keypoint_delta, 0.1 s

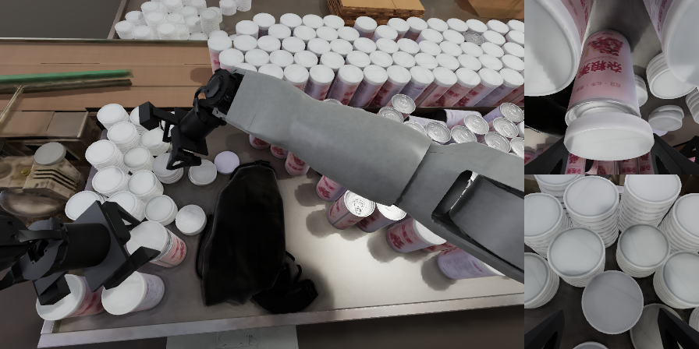R -186 462 289, -69 70 -18, -26 0 96, 73. L -180 418 83, 32 91 26, -62 0 78, 64. Camera 550, 5 89 46, 100 -6 0

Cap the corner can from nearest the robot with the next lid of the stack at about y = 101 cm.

R523479496502501497500501506 L501500500505500496499498503
